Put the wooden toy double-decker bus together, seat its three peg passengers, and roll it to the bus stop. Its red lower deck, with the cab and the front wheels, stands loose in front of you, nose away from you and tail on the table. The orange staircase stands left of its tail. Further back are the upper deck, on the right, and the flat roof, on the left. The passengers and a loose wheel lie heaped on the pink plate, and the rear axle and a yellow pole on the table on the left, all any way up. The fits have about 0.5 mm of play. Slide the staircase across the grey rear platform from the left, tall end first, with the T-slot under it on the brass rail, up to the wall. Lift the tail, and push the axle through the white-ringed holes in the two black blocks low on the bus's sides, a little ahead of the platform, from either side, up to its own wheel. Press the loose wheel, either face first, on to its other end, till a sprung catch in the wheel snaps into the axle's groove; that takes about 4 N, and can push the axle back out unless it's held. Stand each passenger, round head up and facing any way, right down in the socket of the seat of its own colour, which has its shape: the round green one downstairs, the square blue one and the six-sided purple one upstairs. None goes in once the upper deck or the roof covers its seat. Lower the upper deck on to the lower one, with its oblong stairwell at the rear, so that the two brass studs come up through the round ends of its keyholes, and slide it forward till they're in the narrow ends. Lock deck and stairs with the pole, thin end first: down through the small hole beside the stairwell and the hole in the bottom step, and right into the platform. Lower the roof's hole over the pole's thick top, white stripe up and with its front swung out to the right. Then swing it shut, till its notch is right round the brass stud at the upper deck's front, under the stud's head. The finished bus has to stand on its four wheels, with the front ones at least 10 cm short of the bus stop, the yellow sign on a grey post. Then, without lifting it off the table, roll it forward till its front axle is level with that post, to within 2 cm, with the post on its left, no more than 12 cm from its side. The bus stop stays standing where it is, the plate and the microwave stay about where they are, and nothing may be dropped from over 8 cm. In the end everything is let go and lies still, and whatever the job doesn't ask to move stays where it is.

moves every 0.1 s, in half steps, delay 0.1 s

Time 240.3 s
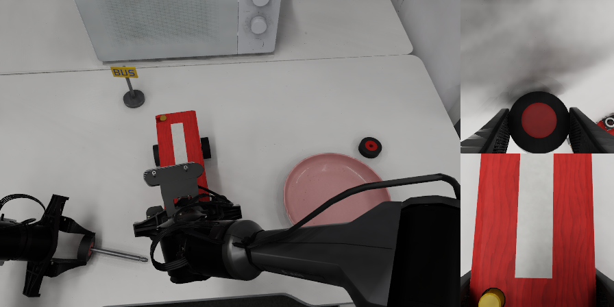C557 R485649318490583555598499519076 L438665306553583519520466592045

R495452518474500495500 L497442528492492494490
R491444520468504495500 L493446560487486487490
R491454512476504497500 L491460560490486490490
R484468503486510499500 L487474567486480489490
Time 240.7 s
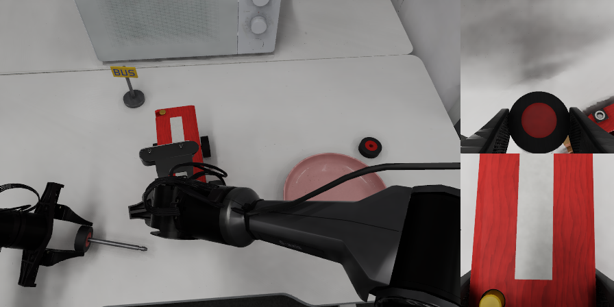C557 R484645321493590543598499517076 L438658309556581517514471595045

R478478499492516502500 L483484573481478487490
R480482501496514502500 L483488565482480489490
R488484499498510502500 L483496561482482491490
R494486498 L484504555484484491490
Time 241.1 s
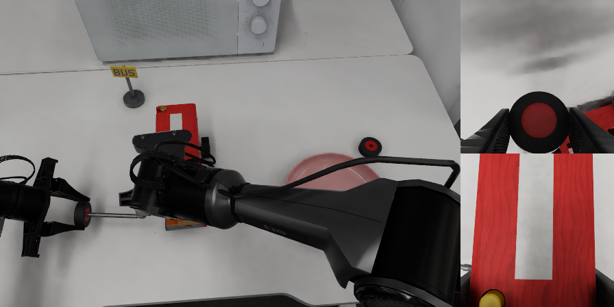C557 R482643322497592539599499511076 L437657319560579515501481598045

R496486498 L484508555484484491490
R496488498 L486502543490488494490
R496486498 L499506528496492498490
R496488498 L507508518
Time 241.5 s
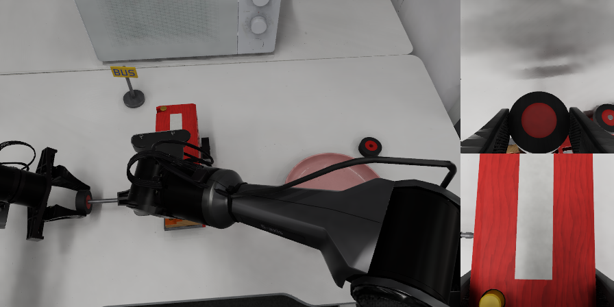C557 R481643321497592538599499510076 L435659326562577512493490599045

R498490500 L509510516
R498492502 L511510519
R498492504 L511508519
R498492502 L509508518
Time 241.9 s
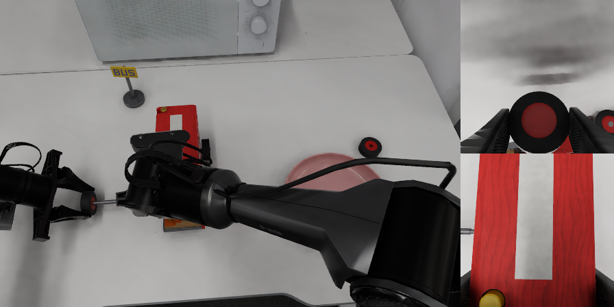C557 R481642321497593538600499510076 L437661326563577511492492599045

R500494502 L509508516
R500496502 L507508514
R500496502 L503504514
R500496502 L501502512
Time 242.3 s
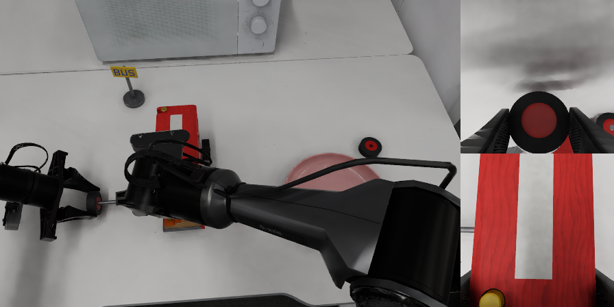C557 R481642321497593538600499509076 L438663327563577512492491599045

R500496502 L499500512
L500498510
L498498510
L498496510
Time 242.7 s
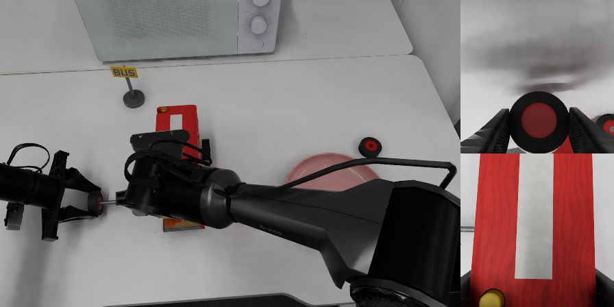C557 R481642321497593538600499509076 L439664327563577512492491599045

L498496510
L500496508
L500496506
L500494506
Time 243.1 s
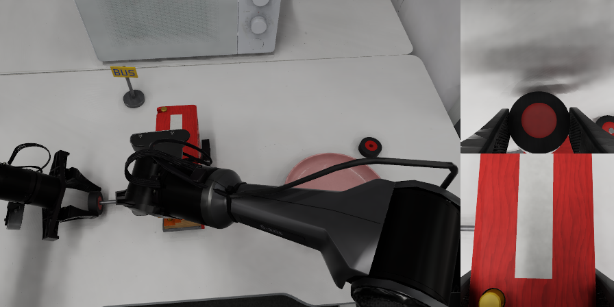C557 R481642321497593538600499509076 L439664327562577513492491599045

L500496506
L500496504
L500496504
L500496504
L500498504
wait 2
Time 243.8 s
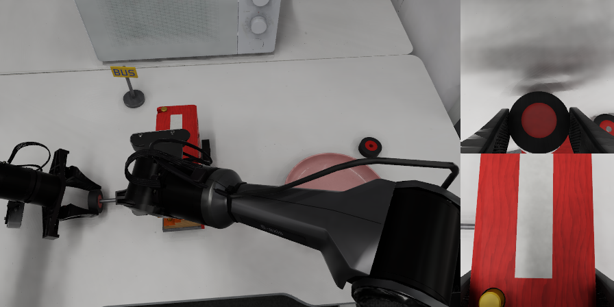C557 R481642321497593538600499509076 L439663328562577513492490599045

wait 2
L506500500498500500490
L514500501
L518500501
L518500501
L516500503
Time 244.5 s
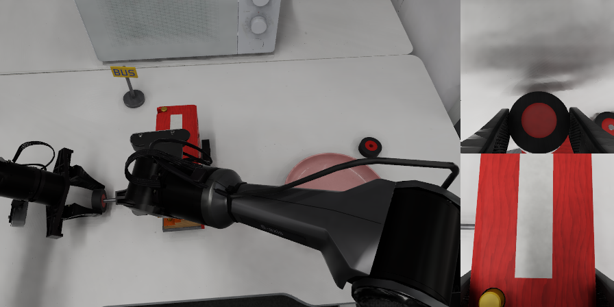C557 R481642321497593538600499509076 L441663328562577513492490599045

L512500503
L508498502
L504496502
L502496500
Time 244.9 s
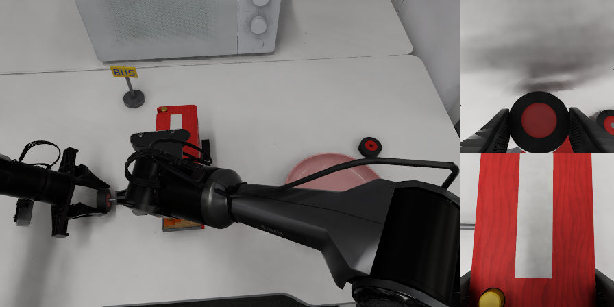C557 R481642321497592538600499509076 L443663329562578513492490599045

L502496496
L502502494
L502506492
L502508494
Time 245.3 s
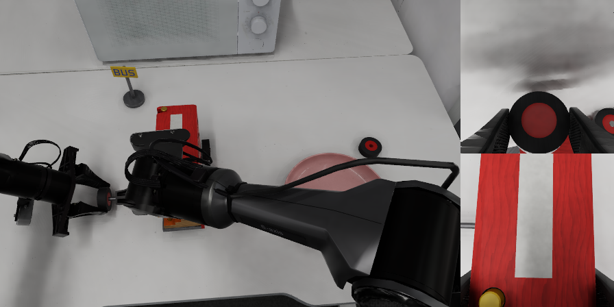C557 R481642321497592538600499509076 L443663329562578513492490599045

L500508498
L500508498
L500508500
L502504500
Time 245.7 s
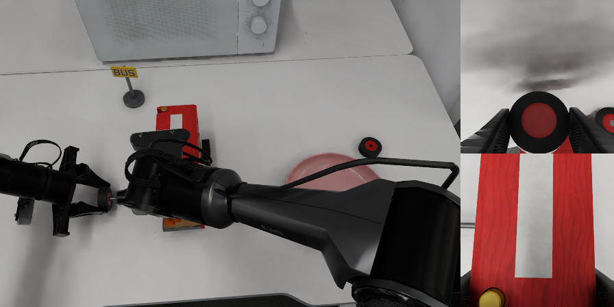C557 R481641321497592538600499509076 L443663329562578513493489599045

L502502500498500498490
hold
L502502496
L506502496
L510502496496498498490
L508502498
L506504498
L504502498
L504502498
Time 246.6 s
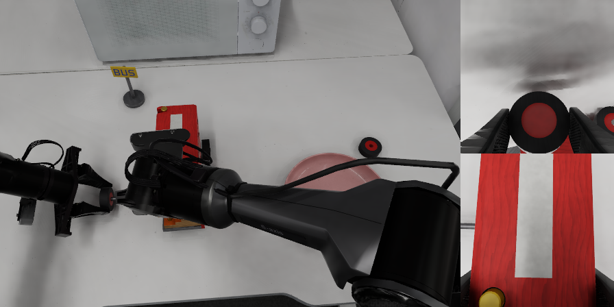C557 R481641321497592538600499509076 L444663329562578513493489599045

L502502498
L502504498
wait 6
L514500501
L530500503
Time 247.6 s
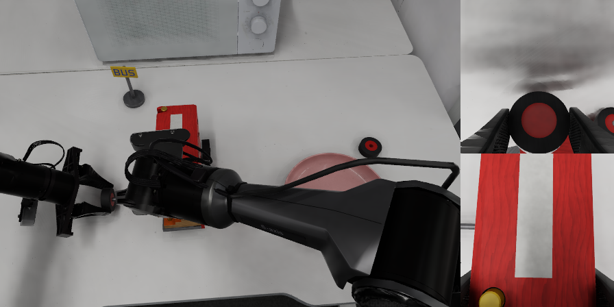C557 R481641321497592538600499509076 L445663329562577513492490599045

L540500506
L544500506
L544500506
L544500506
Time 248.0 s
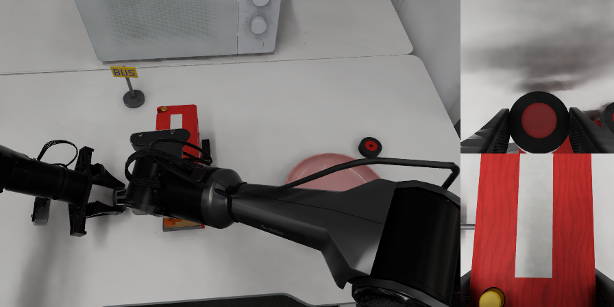C557 R481641321497592538600499509076 L451663329563577512491492599045

L544500506
L542500506
L532500505
L524500505
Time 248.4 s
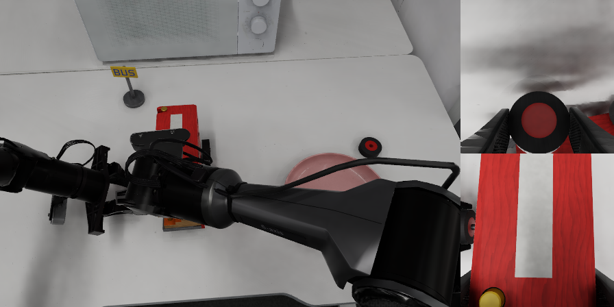C557 R481641321497592538600499509076 L458663330563577512491492599045

L516500505
L514500505
L510498502
L506498500
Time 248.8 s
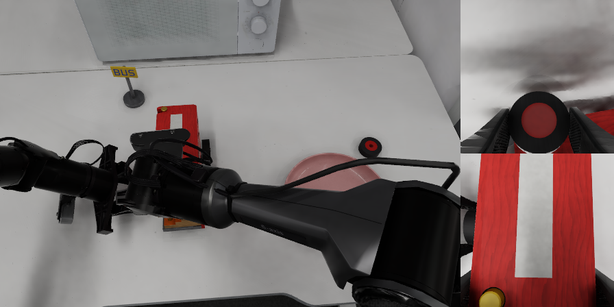C557 R481641321497592538600499509076 L461663330563577512491492599045

L504500500
L504502498
L506504502
L506504504
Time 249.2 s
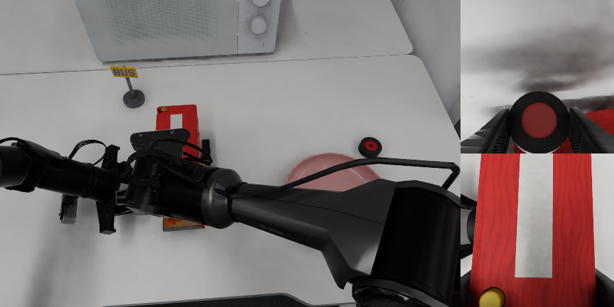C557 R481641321497592538600499509076 L462663330563577512490492599045

L504502504
L502500504504504504490
L504500502
L504500502
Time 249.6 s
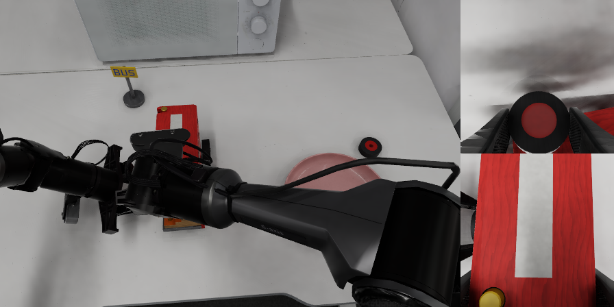C557 R481641321497592538600499509076 L464663330563577512490492599045

L510500502
L512500505
L514500505504502502490
L516500505
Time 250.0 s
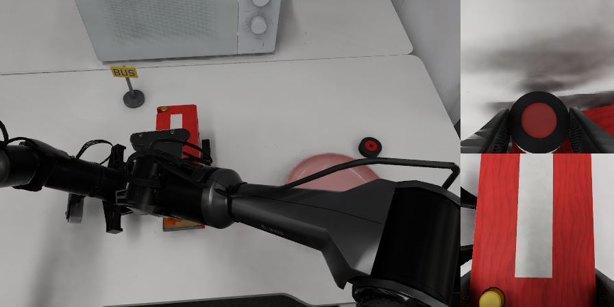C557 R481641321497592538600499509076 L465663331563577512491492599045

L516500505
L518500505
L512500505
L506500502
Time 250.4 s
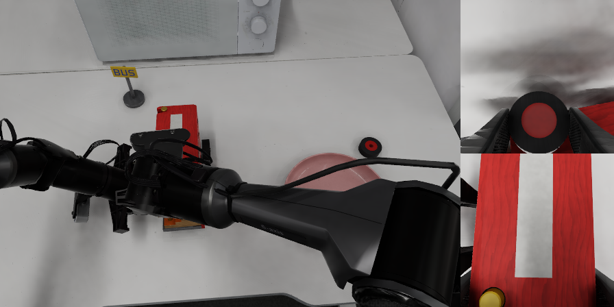C557 R481641321497592538600499509076 L468663331563577513491492599045

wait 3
L500496502
L502492500
R500500500500500500517 L502494500
R500500500500500500517 L500494500
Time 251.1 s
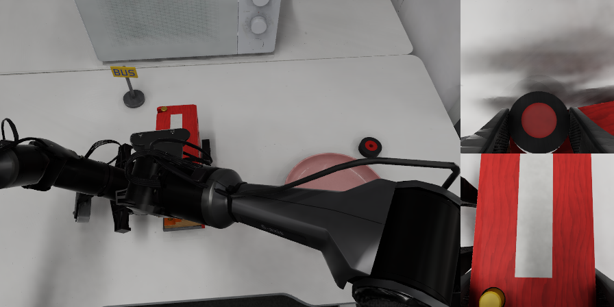C557 R481641321497592538600499509079 L468663331562577513490492599045

R500502500500500500510 L500492500
R502510498 L500488500
R502512498 L500486500
R502510498 L500486502
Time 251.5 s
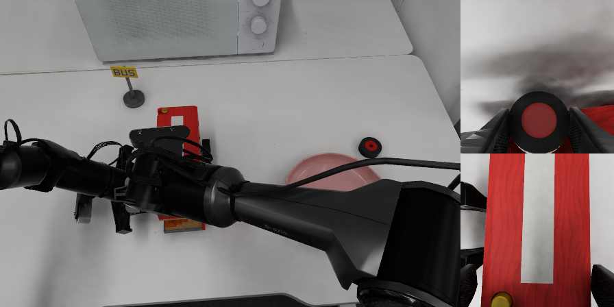C557 R481640321496592539600500509092 L468664331561578513490491599045

R502486498 L500488502
R502460498 L502488502
R502436498500498500500 L502488502
R502420496 L502490502
